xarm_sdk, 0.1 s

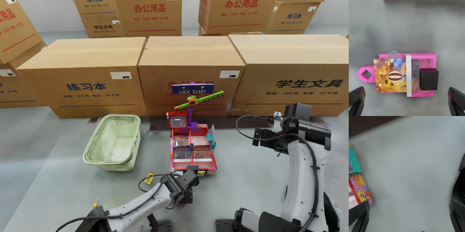R 250 -309 296, 42 -17 -89, -37 -93 0, 97. L 128 73 56, 20 -2 -98, -5 -100 1, 97. Camera -71 69 822, 68 1 -73, -1 -100 -2
right.set_servo_cartesian([250.2, -308.7, 295.7, 179.9, -27.2, -21.7])
right.set_gripper_position(841)
left.set_servo_cartesian([127.9, 73.2, 56.1, 179.1, -11.5, -2.4])
left.set_gripper_position(843)

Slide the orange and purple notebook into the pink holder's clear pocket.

right.set_servo_cartesian([250.4, -308.7, 295.8, 179.9, -27.2, -21.7])
right.set_gripper_position(846)
left.set_servo_cartesian([130.4, 75.8, 44.7, 180.6, -12.8, -1.6])
left.set_gripper_position(850)
